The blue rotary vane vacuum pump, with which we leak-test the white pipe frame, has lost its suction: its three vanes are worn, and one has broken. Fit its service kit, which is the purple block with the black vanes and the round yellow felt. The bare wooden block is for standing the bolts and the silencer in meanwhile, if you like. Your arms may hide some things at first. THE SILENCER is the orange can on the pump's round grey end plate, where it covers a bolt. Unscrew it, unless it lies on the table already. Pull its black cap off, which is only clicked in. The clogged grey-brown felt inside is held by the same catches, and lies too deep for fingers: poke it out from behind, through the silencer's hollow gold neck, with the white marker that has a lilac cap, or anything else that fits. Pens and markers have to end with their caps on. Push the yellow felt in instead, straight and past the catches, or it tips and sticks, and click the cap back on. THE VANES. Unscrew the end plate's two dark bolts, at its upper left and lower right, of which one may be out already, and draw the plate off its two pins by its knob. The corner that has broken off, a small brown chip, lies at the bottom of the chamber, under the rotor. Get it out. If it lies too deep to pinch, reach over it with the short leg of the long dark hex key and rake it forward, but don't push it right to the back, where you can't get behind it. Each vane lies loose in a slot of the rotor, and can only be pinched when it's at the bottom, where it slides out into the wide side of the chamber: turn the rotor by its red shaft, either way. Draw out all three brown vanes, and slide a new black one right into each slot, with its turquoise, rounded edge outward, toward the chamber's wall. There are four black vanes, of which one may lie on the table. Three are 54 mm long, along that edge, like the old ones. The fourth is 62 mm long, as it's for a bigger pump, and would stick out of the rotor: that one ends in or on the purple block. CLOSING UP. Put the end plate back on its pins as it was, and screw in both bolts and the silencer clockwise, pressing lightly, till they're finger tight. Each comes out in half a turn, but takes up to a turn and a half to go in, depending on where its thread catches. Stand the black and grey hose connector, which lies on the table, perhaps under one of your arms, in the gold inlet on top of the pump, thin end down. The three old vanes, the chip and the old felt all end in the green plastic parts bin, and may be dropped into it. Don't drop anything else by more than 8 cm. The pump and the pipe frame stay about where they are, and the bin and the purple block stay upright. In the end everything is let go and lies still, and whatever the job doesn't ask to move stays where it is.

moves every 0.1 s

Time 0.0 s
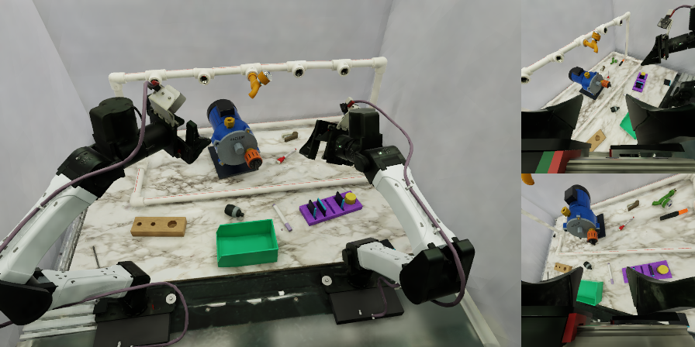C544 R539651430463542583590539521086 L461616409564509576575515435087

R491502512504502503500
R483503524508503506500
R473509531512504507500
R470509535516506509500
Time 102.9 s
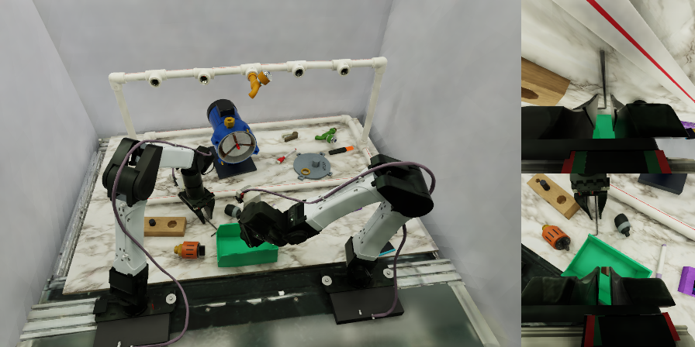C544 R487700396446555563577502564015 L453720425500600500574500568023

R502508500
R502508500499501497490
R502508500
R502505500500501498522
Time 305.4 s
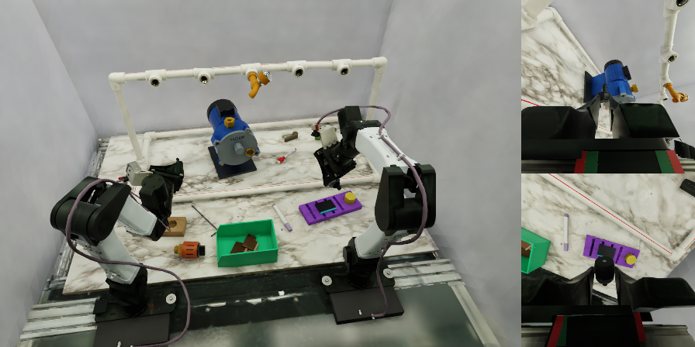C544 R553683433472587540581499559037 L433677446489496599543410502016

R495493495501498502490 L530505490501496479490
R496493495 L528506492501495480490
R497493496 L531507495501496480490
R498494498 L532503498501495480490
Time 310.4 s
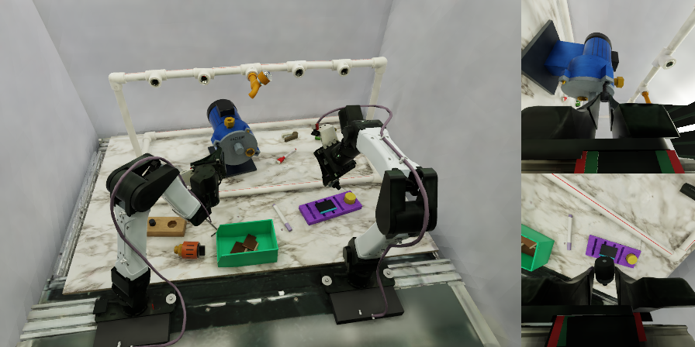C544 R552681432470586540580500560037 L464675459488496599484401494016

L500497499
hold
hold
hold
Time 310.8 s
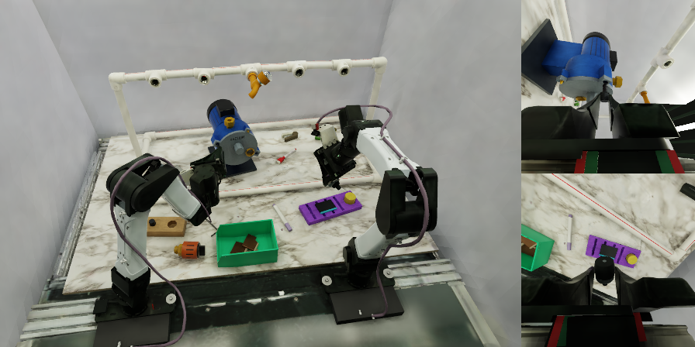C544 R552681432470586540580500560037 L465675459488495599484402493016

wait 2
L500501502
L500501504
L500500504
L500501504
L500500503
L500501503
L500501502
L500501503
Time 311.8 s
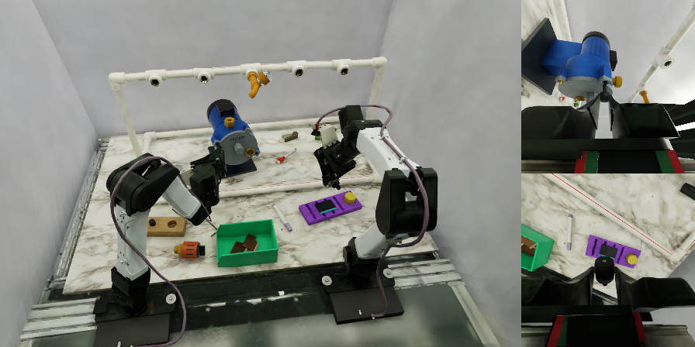C544 R552681432470586540580500560037 L465675460489495599484402493016

L499501505
L498501507
L498502506
L498502507
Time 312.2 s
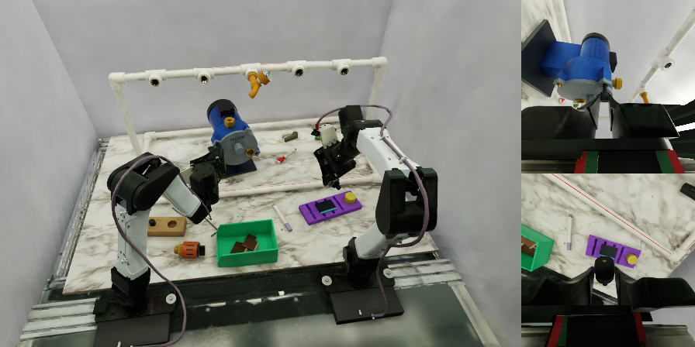C544 R552681432470586540580500560037 L464674461488495599484402493016

L498501508
L498501506
L500500500
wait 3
L500500501498500505490
L499500502497500509490
L499499503494500516490
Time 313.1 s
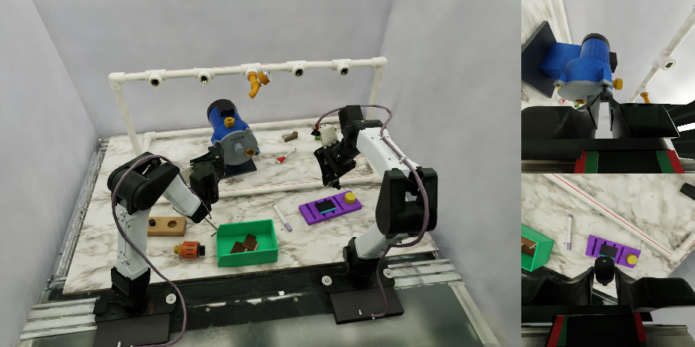C544 R552681432470587540580500560037 L464675462488495599485401493016

L499499504492500521490
L499499506492500520490
L500499504494501516490
L501500502498501503490
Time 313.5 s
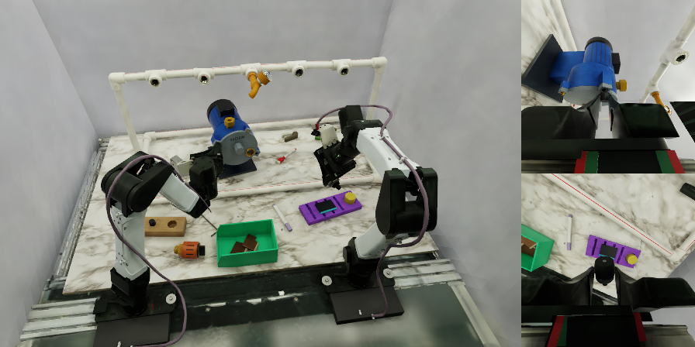C544 R552681432470587540580500560037 L463674464488498599502400498016

L501500501501502493490
L501501501504502485490
L501501501506502479490
L501501501506502483490
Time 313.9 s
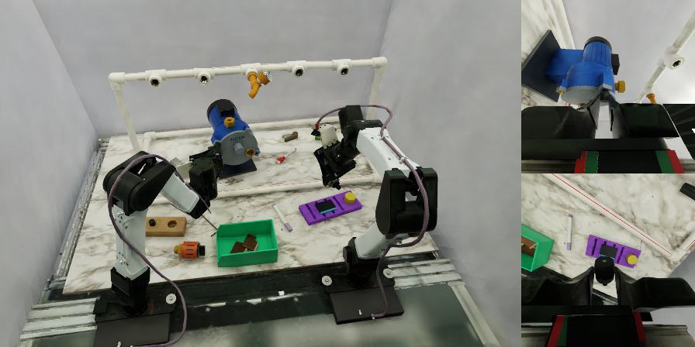C544 R552681432470587540580500560037 L463675464488497599491400496016

L501500501504502488490
L502500500502502494490
L502500499501501497490
L502500499
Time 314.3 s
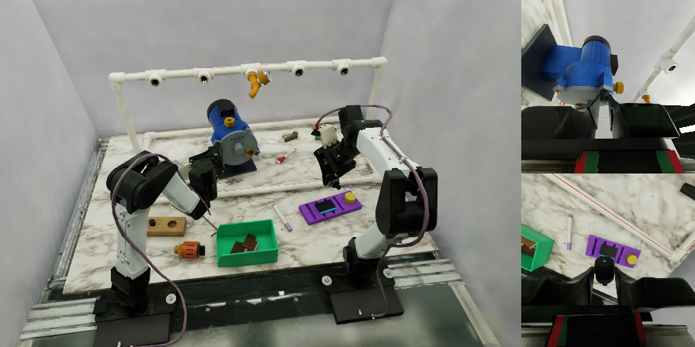C544 R552681432470587540580500560037 L463675465488496599486401494016

L502500499
L502500499
L502500499
hold
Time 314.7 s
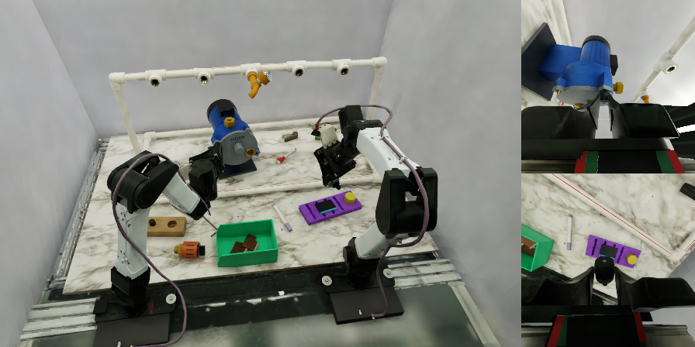C544 R552681432470587540580500560037 L463675465488495599484401493016

hold
hold
L500500500500500500517
L500500500500500500517
L500500500500500500516
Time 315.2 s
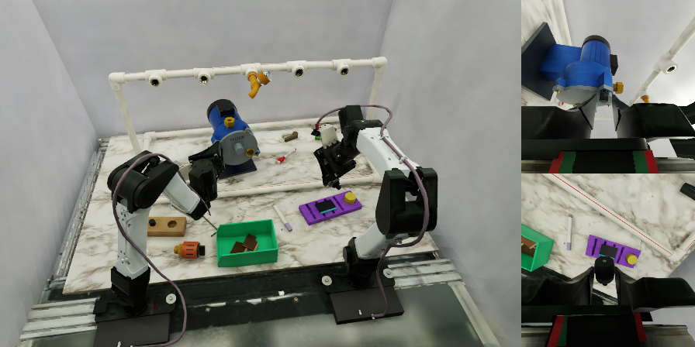C544 R552681432470587540580500560037 L463675465488495599484401493031

hold
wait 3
L500500499499496499500
L501499499498491499500
L501500499497485498500
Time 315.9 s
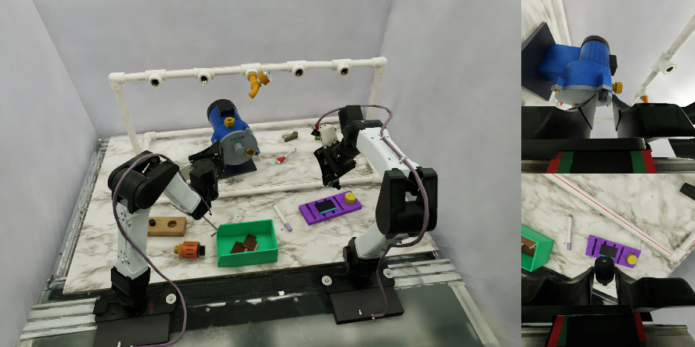C544 R552681432470587540580500560037 L463674465487495599483402493032

L502502498495480499500
L498506498494483500500
L493510498494487501500
L489510499495491502500
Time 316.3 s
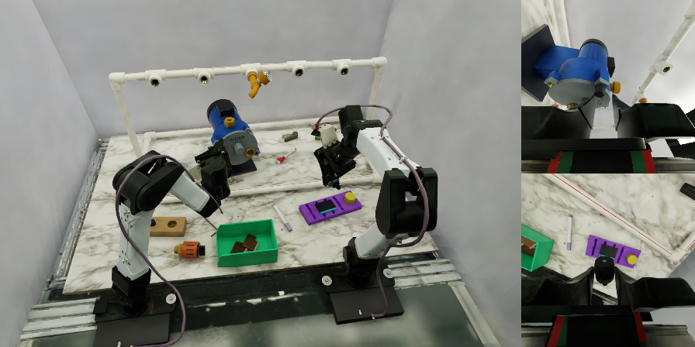C544 R552681432470587540580500560037 L466673464475497597481402492032

L491509500496493502500
L494507500497495502500
L495507500497496502500
L497506500497497502500
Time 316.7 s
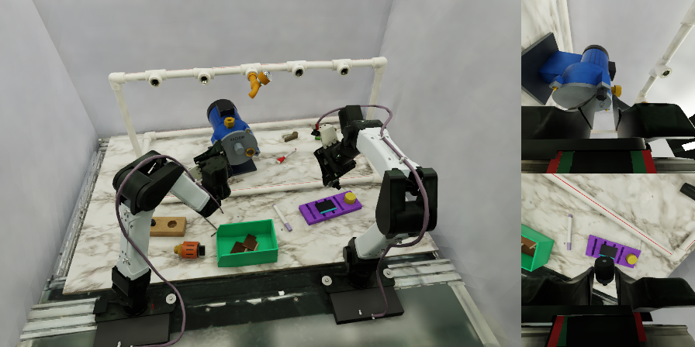C544 R552681432470587540580500560037 L464674464471498596483402493032

L498504500498498501500
L500502500
hold
hold
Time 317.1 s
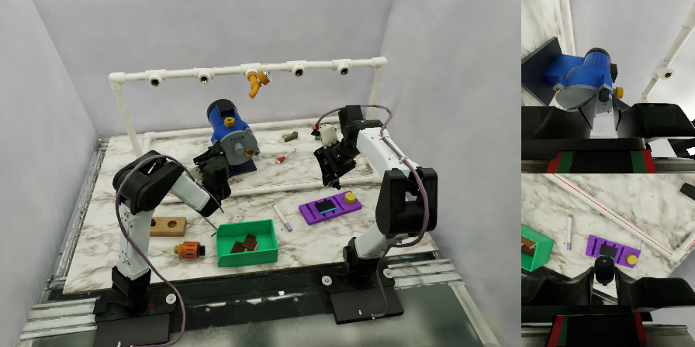C544 R552681432470587540580500560037 L463675464469499595484402494032

hold
L502499500
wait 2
L501500500500501500468
L500500500500501500468
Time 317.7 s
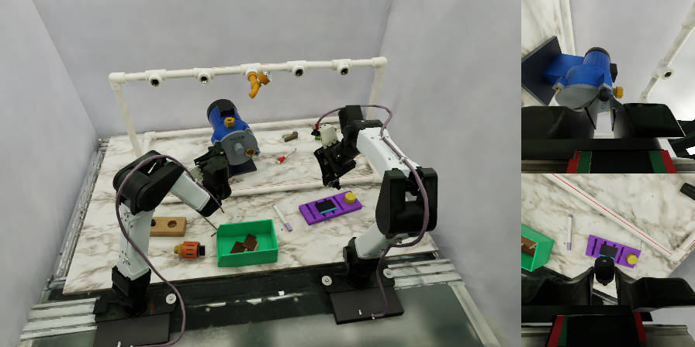C544 R552681432470587540580500560037 L464674464469499595483402494020

L500500500500501500480
L500500499500500501483
L500501499500500501483
L500500499500500500483
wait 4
L500500500493500521490
L499499501486499541490
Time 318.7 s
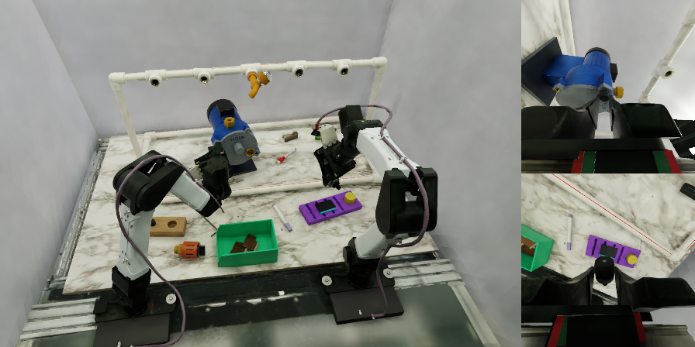C544 R552681432470587540580500560037 L464674464469499595489401495018

L499499503480499560490
L499499504476499570490
L498499505474499576490
L498499505472499578490
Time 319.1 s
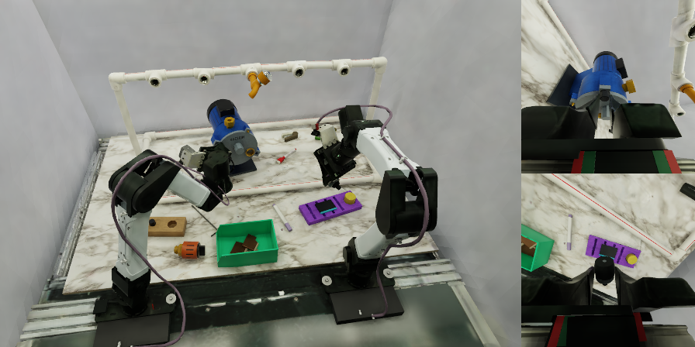C544 R552681432470587540580500560037 L464674465468498595546412513018

L499500504472499579490
L499500504471499580490
L499500504471500579490
L499500504472500579490
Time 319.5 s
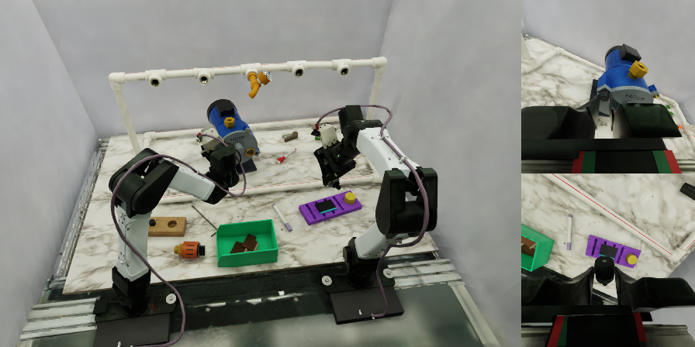C544 R552681432470587540580500560037 L464674466468499595591471530018

L499501504473499578490
L498501504473499578490
L498501504473499578490
L498501505473499578490
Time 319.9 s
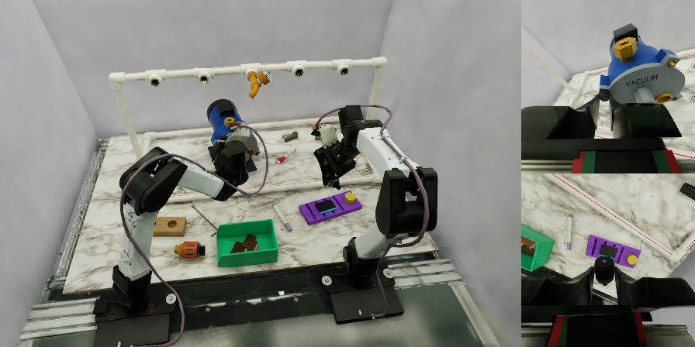C544 R552681432470587540580500560037 L464674466468498595588536531018

L498501505473499578490
L497501505473499577490
L498501505473499577490
L498502505473499578490
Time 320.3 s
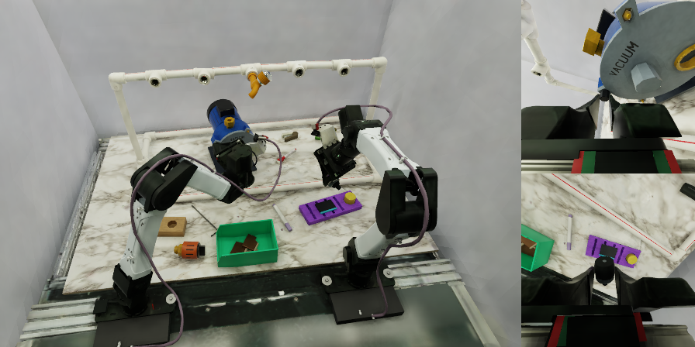C544 R552681432470587540580500560037 L464675466468498595541590515018

L498501505473499578490
L500500500500500500490
L500500500500500500490
L500500500503501491490
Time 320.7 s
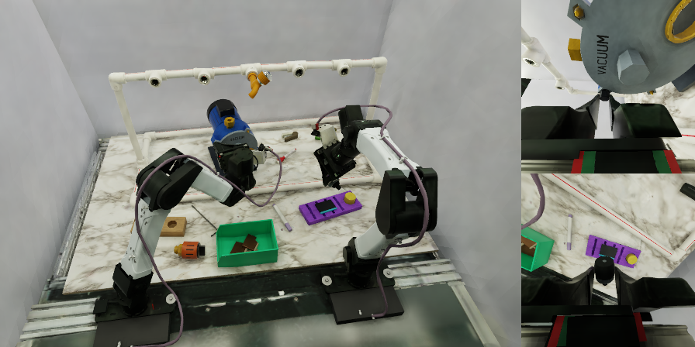C544 R552681432470587540580500560037 L464675466468498595508600505018

L498500501
L498500501
L498500501497500508490
L498501503494499518490
L497501503490499527490
L497501504489499533490
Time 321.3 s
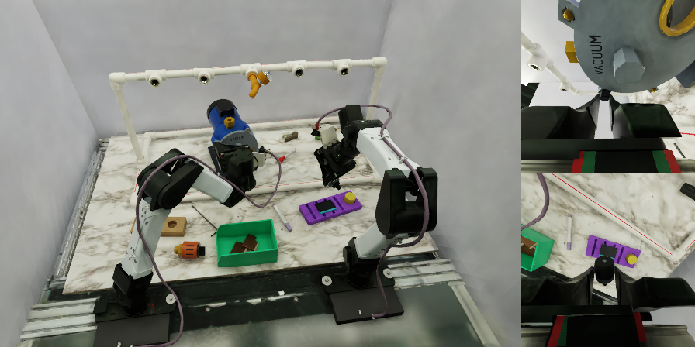C544 R552681432470587540580500560037 L464675466468497595497600502018

L500500500500500500490
L500500500500500500490
L500500500501500496490
L499500501501500497490
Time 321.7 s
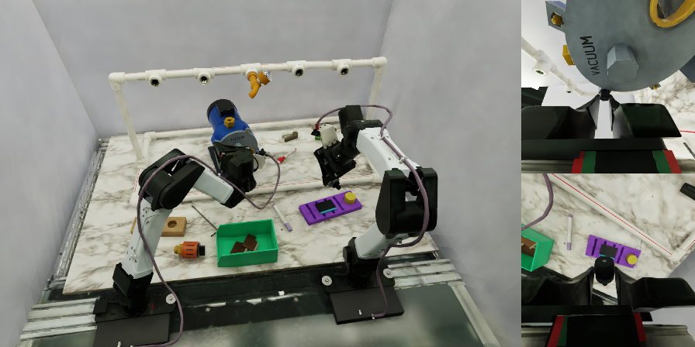C544 R552681432470587540580500560037 L464675466467497594491600500018

L499500501501500497490
L499500500501500497523
L499500501501500497523
L499500501501500497521
hold
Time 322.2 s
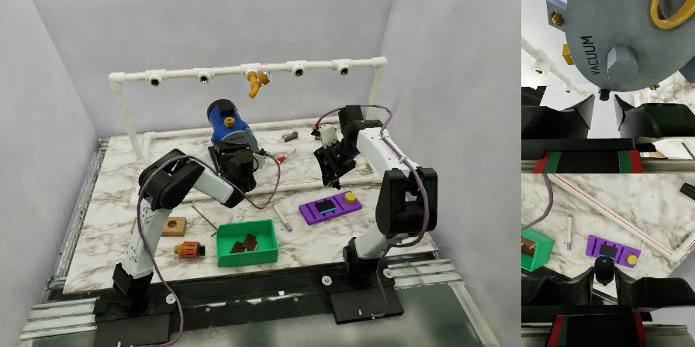C544 R552681432470587540580500560037 L464675466467497594492600500039

hold
hold
hold
L502498492499501500500
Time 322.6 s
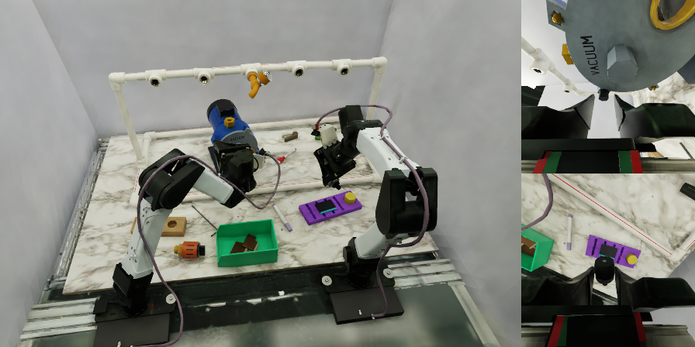C544 R552681432470587540580500560037 L464675466467498594493600500039

L505498486499502499500
L505498485498503500500
L504494482
L501488483
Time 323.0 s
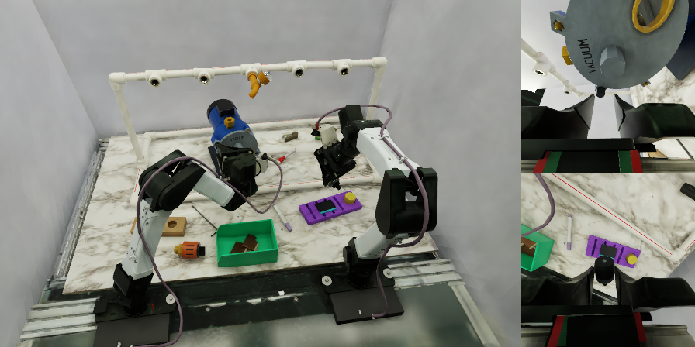C544 R552681432470587540580500560037 L466677463470500595492600498039

L499485484
L499486484
L499488484
L498490485
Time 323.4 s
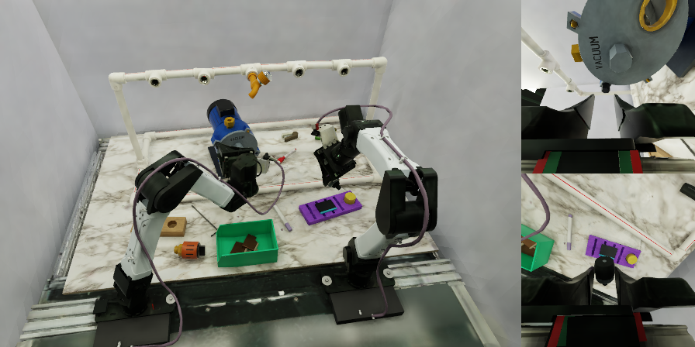C544 R552681432470587540580500560037 L467675460471500596493600498039

L497489485
L496490486
L495491489
L495492491
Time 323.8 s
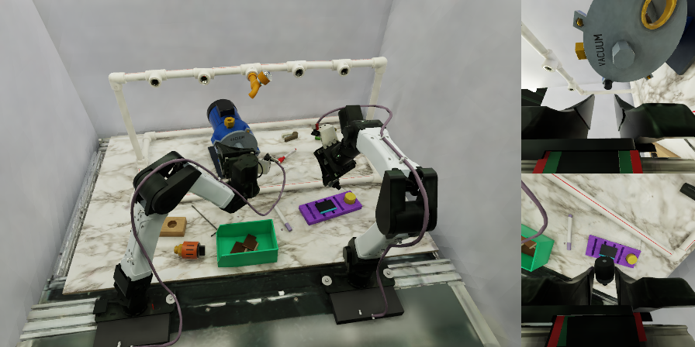C544 R552681432470587540580500560037 L468673458471500596493600498039

L495493493
L495494493
L495494493
L496493494
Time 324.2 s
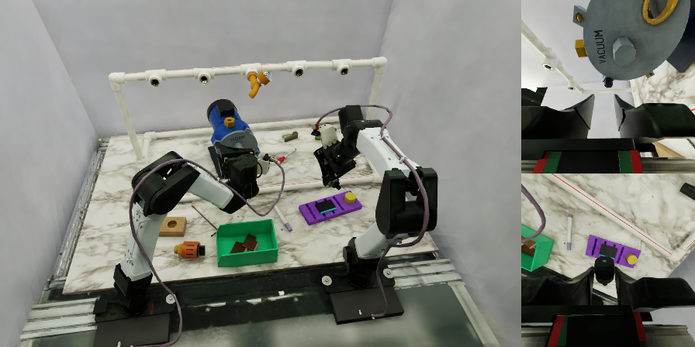C544 R552681432470587540580500560037 L467673457471500596493600498039

L498495496
L499498498
hold
L500503500
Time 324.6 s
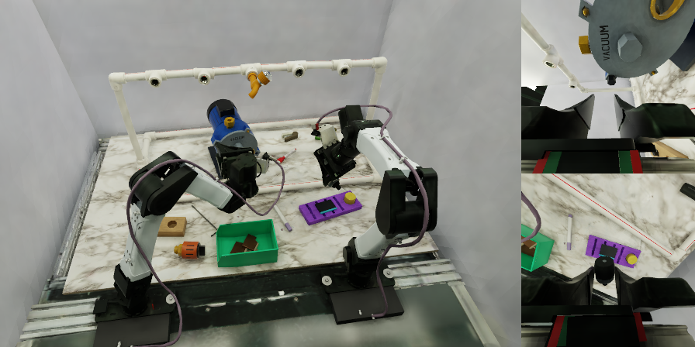C544 R552681432470587540580500560037 L467671456470499595494600499039

hold
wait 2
L492504494499497495500
L482507488498494490500
L472509480497490484500
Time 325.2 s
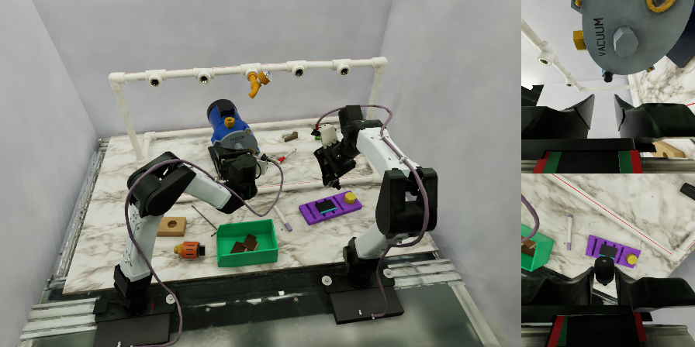C544 R552681432470587540580500560037 L465673455469501595495600497039

L466508476498487479500
L464510475498484476500
L463516475496483476500
L464520476495482477500
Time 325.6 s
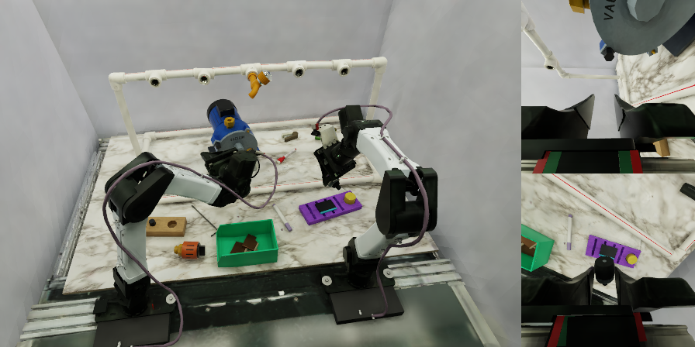C544 R552681432470587540580500560037 L456674447459513590520598495039

L466518477495481477500
L466513479496480476500
L464510478497479476500
L465509477496479476500
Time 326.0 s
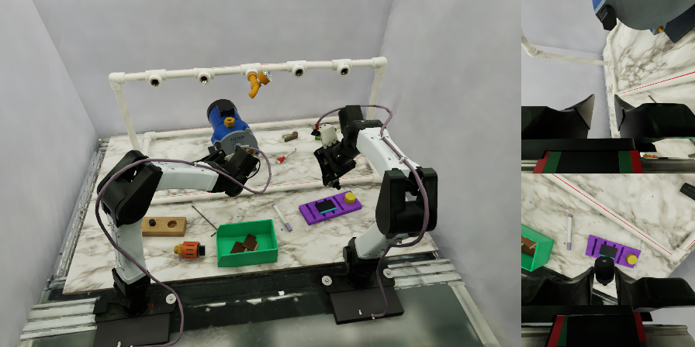C544 R552681432470587540580500560037 L448679442449527581542591496039

L468509478496480476500
L471508479496480476500
L473507479497480476500
L475506480497480476500
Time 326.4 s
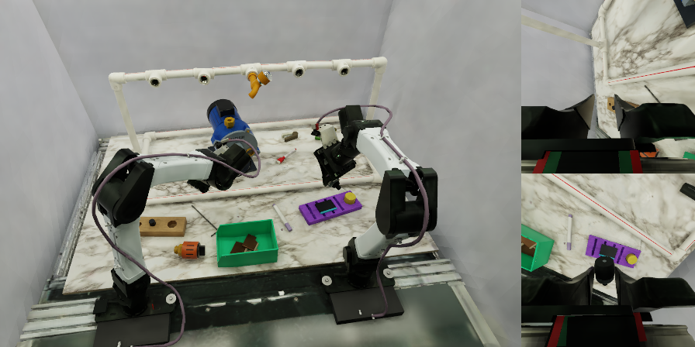C544 R552681432470587540580500560037 L439682436442542570560580502039

L477504482498479476500
L479503483498479476500
L481503484498479476500
R487493497504501502490 L483503485498480477500
